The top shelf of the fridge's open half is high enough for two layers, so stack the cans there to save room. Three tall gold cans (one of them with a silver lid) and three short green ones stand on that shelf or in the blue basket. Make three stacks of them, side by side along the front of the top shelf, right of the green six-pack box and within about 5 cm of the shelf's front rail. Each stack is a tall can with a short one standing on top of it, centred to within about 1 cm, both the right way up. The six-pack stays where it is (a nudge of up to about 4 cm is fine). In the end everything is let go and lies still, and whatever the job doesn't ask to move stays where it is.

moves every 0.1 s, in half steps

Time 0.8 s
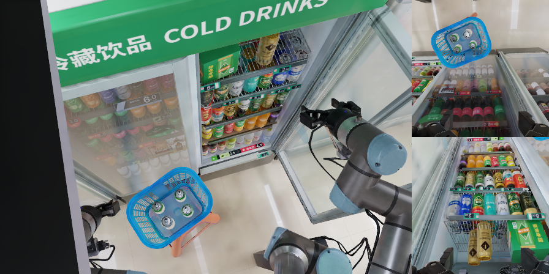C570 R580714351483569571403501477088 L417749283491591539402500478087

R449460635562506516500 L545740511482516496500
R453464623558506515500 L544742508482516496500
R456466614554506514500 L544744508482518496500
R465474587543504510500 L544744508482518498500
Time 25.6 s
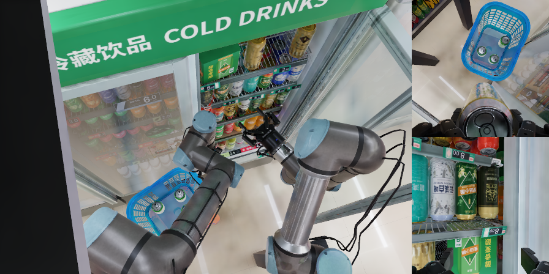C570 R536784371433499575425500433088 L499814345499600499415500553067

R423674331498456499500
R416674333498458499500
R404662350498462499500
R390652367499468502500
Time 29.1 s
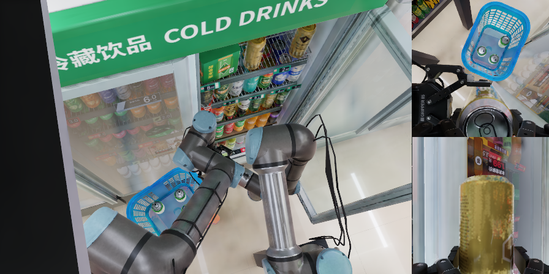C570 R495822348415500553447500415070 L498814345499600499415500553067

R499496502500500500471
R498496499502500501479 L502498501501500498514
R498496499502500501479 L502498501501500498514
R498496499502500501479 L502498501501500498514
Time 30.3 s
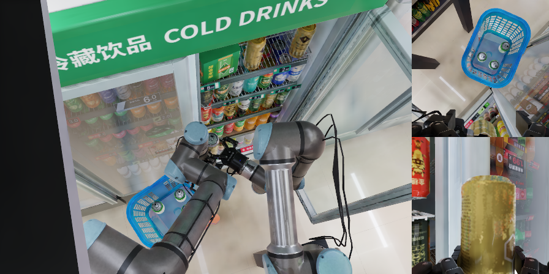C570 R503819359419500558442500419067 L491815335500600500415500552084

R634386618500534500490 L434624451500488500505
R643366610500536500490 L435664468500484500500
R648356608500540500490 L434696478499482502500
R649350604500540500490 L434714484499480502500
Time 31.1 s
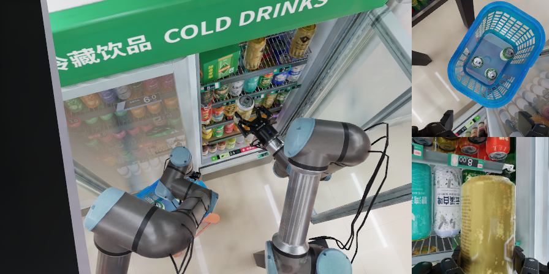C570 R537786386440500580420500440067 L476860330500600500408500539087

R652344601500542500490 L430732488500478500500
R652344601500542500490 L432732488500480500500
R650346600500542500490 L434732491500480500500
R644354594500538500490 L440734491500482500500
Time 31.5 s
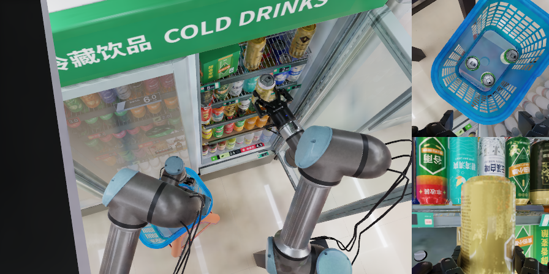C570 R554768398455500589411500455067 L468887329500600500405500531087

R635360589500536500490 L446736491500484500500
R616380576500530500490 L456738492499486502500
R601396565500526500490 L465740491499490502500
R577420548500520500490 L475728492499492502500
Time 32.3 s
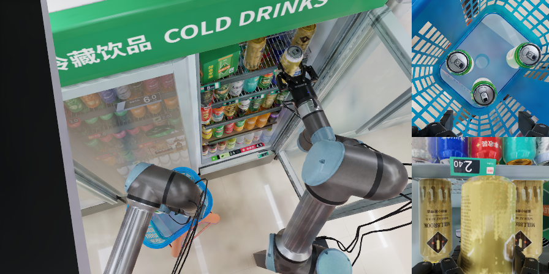C570 R573749411472500596404500472067 L462936328500600500403500524087

R509490503 L495592496
R506494502 L497560497
R506494502 L497536497
R504494501 L497520497
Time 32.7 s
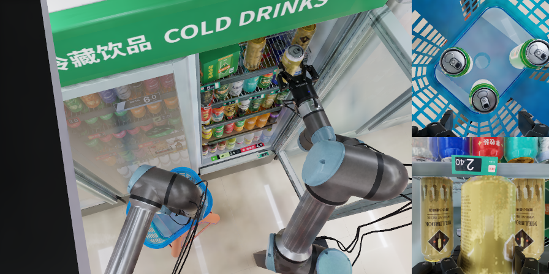C570 R574748412472500596404499472067 L462947328500600500403500524087

R504496499 L497512497
R504496499 L497508497
R504496499 L497506497
R504496499 L499504497
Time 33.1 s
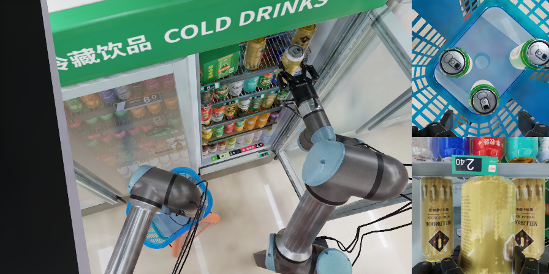C570 R574748412472500596404499472067 L461948328500600500403500524087

R504496499
R503496499
hold
hold
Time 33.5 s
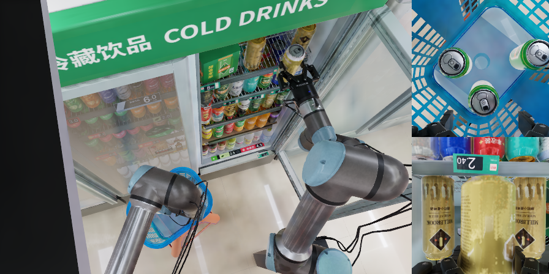C570 R575748412472500596404500472067 L461948327500600500403499524087

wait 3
R496500513 L500512500
R493502527 L500526500
R482502559 L499560502
R474504586 L498590499
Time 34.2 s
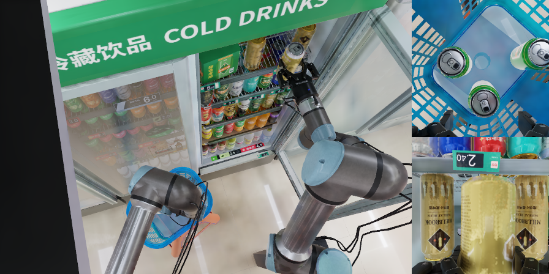C570 R574747414472499596404500472067 L461951328499600500403499524087

R467506607 L498606499
R462506620 L498610499
R463510618 L498606499
R465514613 L499600497
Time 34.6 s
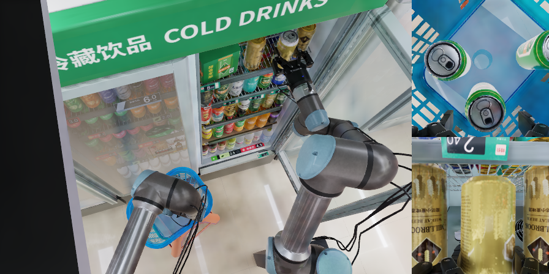C570 R570748428472499596404500472067 L461964328499600500403499524087

R472526584 L499582497
R481538559 L499568497
R487542534 L498544499500500500460
R492542518 L498524499500500500460
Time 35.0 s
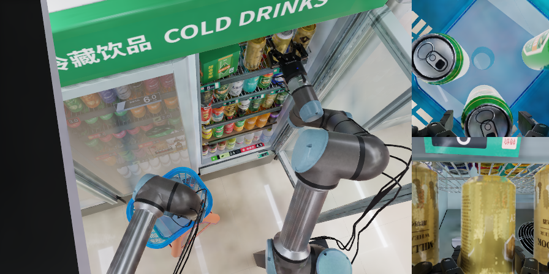C570 R568751436472500596404500472067 L461972328499600500403499524087

R495532509 L498510499500500500460
R496522505 L498500499
R497514503498500499514 L498494499500500500472
R497510503498500499510 L499492497498500499477
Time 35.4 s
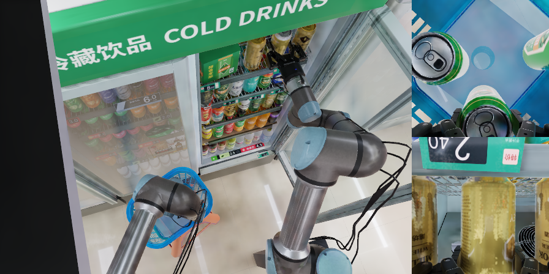C570 R567754437472500596404500472067 L461973327499600500403499524067

R497506501498500499510 L498478499500500500477
R497504501500500500510 L499466502501500498477
R502502488500500500510 L499428504
R506502477 L501396504
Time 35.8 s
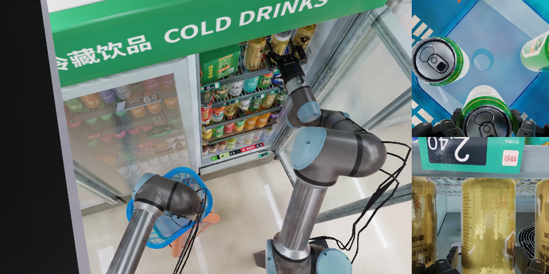C570 R567754436472500596404500472077 L461969327500600500403500524067

R515502442 L501348504
R528500410 L501312503
R530502377500498500511 L501286503
R529510354500496500511 L501270503
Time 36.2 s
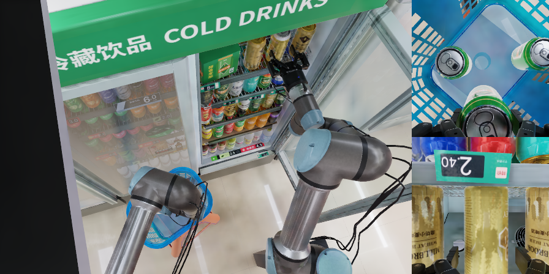C570 R570755427472500596404500472077 L461948328500600500403500524067

R501534343500488500511 L509262505500504500490
R473558339500480500511 L516260509500506500490
R442584338500470500505 L531262514500512500490
R417604338500464500500 L543264523500516500490
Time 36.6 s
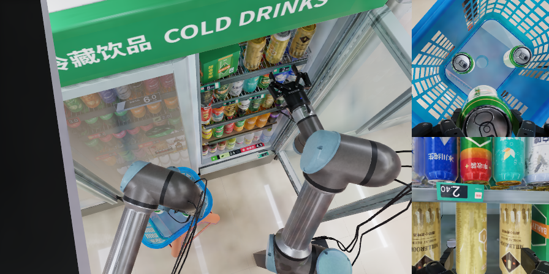C570 R568761408465499594406500465088 L463920329500600500403500526067

R402620337498458499500 L554266528500518500490
R393628334498456499500 L560266530500520500490
R389630333498454499500 L565268534500522500490
R387632332500454500500 L565268534500522500490
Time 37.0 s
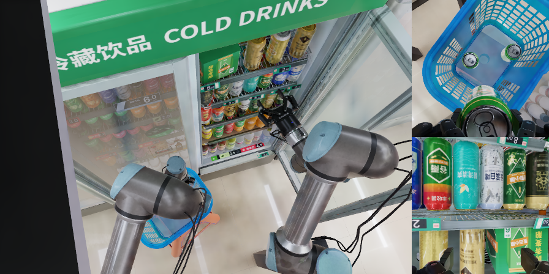C570 R555776389449500586414500449088 L470892333500600500406500534067

R387632332500454500500 L567268535500522500490
R386634334500454500500 L567268535500522500490
R387634332500454500500 L567268535500522500490
R387634332498454499500 L567268535501522498490
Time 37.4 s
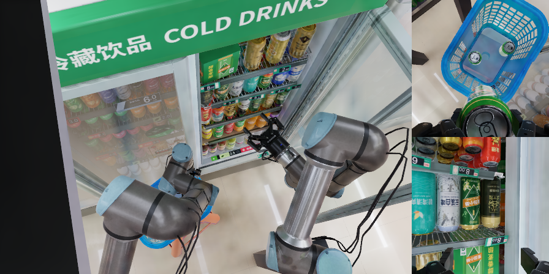C570 R541792369433500574426500433088 L478865337500600499409500542067

R383634337498456499500 L570268538503522499490
R378632342498456499500 L572270536503520499490
R371624361498462499500 L577284534501518498490
R369618379500468500500 L582298533500514500490
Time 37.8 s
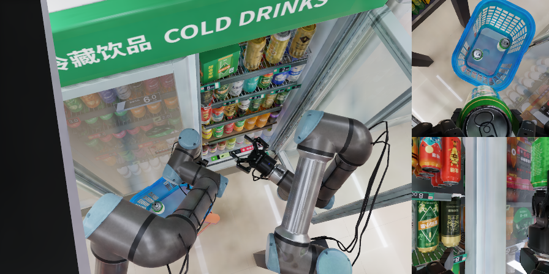C570 R527808350421500561439500421088 L487838341500600500413500550067

R377600407500476500500 L579328528500510500490
R387586427499482502500 L574354524500506500490
R411564450499488502500 L561390520
R433548465499492502500 L547418516
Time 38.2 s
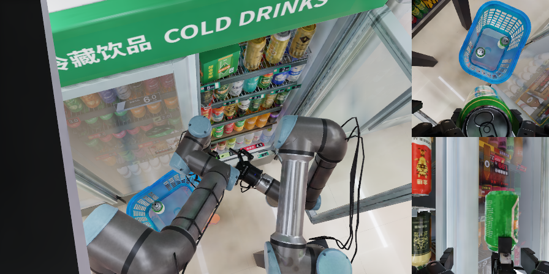C570 R513818341416500554446500416088 L495820344499600499415500553067

R456530479 L530446510
R475518487 L519466506
R487510494 L511480506
R493506496 L505488504
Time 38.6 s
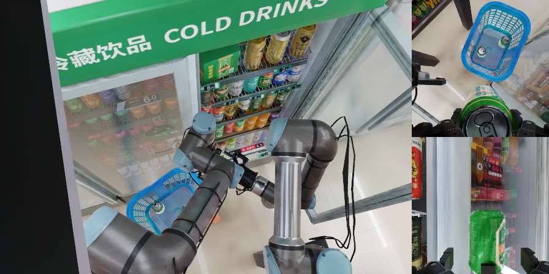C570 R509821339415499553447500415088 L498816345499600499415500553067

R496504499 L503492503
L501494503
L501494503
L501494503
L501496503
L501496503
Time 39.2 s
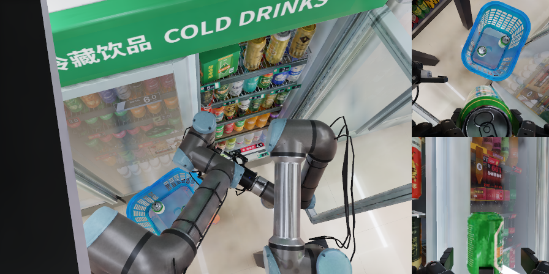C570 R509821339415499553447500415088 L499815345500600500415500553067

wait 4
R492500506
R482500511
R458498526
R436498540
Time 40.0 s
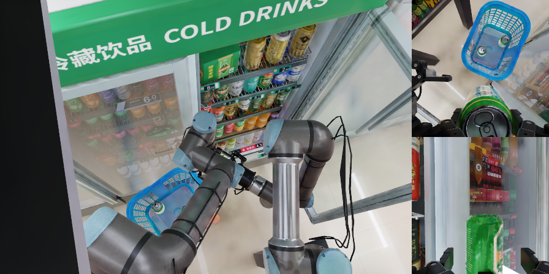C570 R507822340415500553447499415088 L499815345500600500415500553067

R425496547
R420496550
R433496543
R444496534
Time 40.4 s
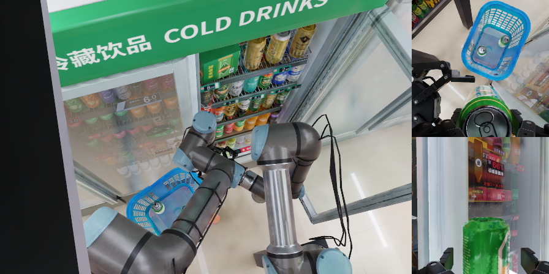C570 R499822345415500553447499415088 L499815345500600500415500553067

R465496524501500498487
R481496513501500498487
R491496508501500498460
R497496503500500500460
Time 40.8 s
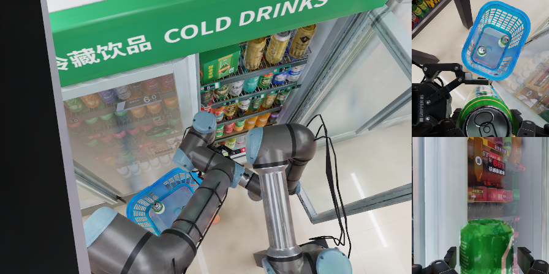C570 R495822347415500553447499415081 L499815345500600500415500553067

R497496501500500500464
R499496502502500501471
R498496499502500501479 L500500500501500498514
R498496499502500501479 L500500500501500498514
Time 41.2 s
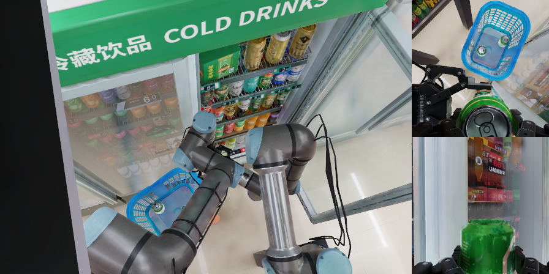C570 R495822348415500553447499415067 L499815345500600500415500553067

R498496499502500501479 L500500500500500500514
L501500498500500500514
R507496511 L492498487500500500511
R514498521 L483498473
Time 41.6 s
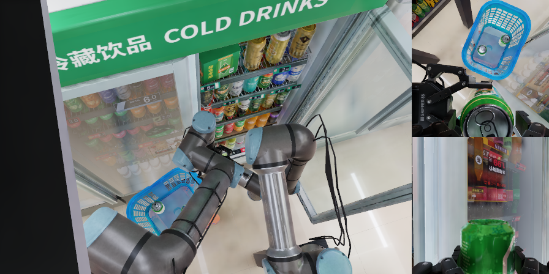C570 R495822348415500553447500415067 L499815345500600500415500553081

R535496554500506500490 L463496441500500500506
R553494581500510500490 L442496414500500500506
R579468604500518500490 L423520403500494500506
R598442617500526500490 L409546400500490500506
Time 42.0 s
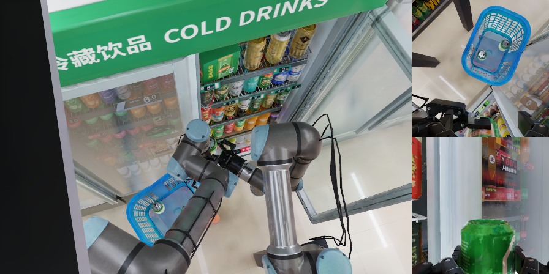C570 R499821354417500555445500417067 L494814338500600500415500553086

R617406617500536500490 L395596415500480500500
R629376612500542500490 L387638429500472500500
R638356607500548500490 L379670439500466500500
R641344601500550500490 L375694446499462502500
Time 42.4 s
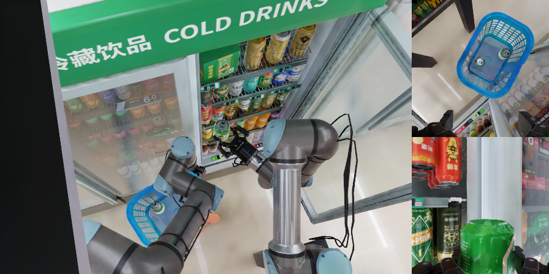C570 R514808370427500569431500427067 L480829328501600501410500543087

R642338600500552500490 L372704447497460501500
R644336598500552500490 L370710448497460501500
R645334596500552500490 L367712450497460501500
R645334596500552500490 L367712450500460500500
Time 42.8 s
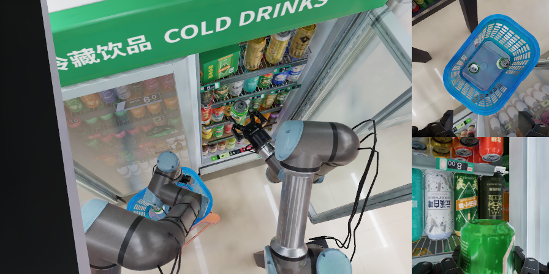C570 R531788382444500583417499444067 L465854323500600500404500528087

R645334596500552500490 L368712448500458500500
R646332594500552500490 L368712448500458500500
R646332594500552500490 L368714448500458500500
R646332594500552500490 L370714448497458501500
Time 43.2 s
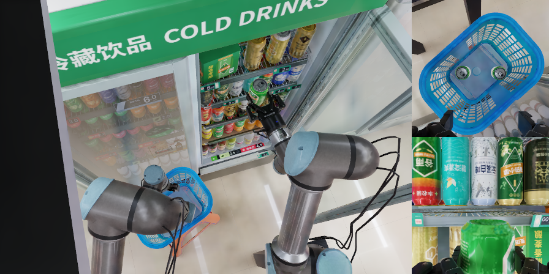C570 R548768394463500593407499463067 L449879318500600501401500511087

R646332594501552498490 L379720452497462501500
R646330594501552498490 L388724457500464500500
R646330593501552498490 L407732463500472500500
R644330592500552500490 L422738468500476500500
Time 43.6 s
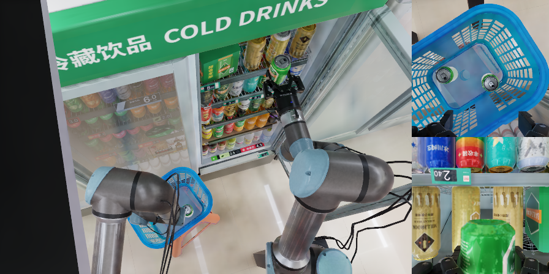C570 R563751404481500598402500481067 L437902314500600500400500497087

R637340588500550500490 L446734474500484500500
R629348581500548500490 L465728480500488500500
R612368569500540500490 L480700485500494500500
R596386559500536500490 L489676488
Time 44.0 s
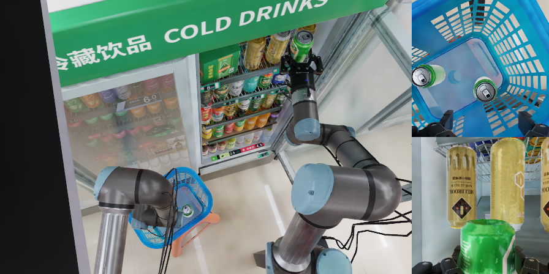C570 R581731416503500600400500503067 L431933311500600501400500490087

R574412543500526500490 L492634491
R555434531500520500490 L496600492
R535456520500512500490 L497564495
R523474512500508500490 L497538495
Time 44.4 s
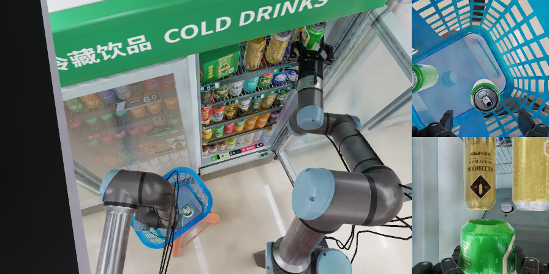C570 R587723420512501599401500512067 L430945311500600501401500490087

R515484505 L497520495
R509490503 L499512496
R506494500 L499506496
R504494499 L499504496
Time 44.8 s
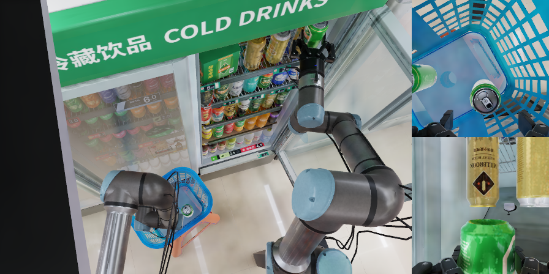C570 R589722421514501599401500514067 L430947311500600501401500490087

R504496499 L499504496
R503496499 L499502496
R503496499 L499502496
R503496499 L499502496
R503496499 L499502496
R503496499 L499502496
R503496499 L499502496
R503496499 L499502497
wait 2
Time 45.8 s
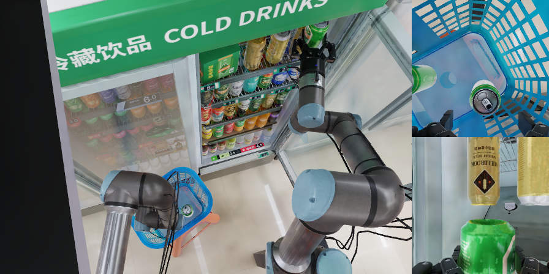C570 R589721421514500599401500514067 L430948310500600501401500490087

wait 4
R502504513 L500514500
R503506524 L500526500
R507506555 L498560499
R511510582 L496590499
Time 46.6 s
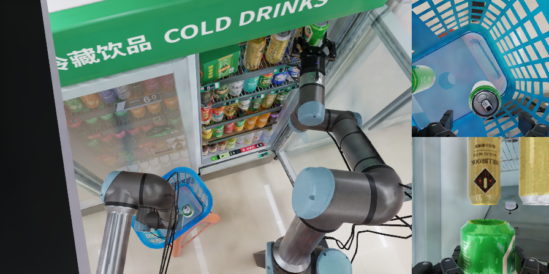C570 R589721424514500599401500514067 L430951310500600500401500490087

R515508602 L496604499
R517506615 L496610499
R517510609 L498604499
R514516599 L498598499
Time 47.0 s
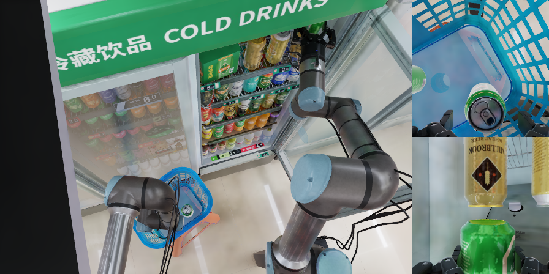C570 R591721436514500599401500514067 L429964310500600501401500490087

R510524573 L498582499
R507530549 L500566500
R503526528 L500542500497500501460
R501520515 L500524500497500501460
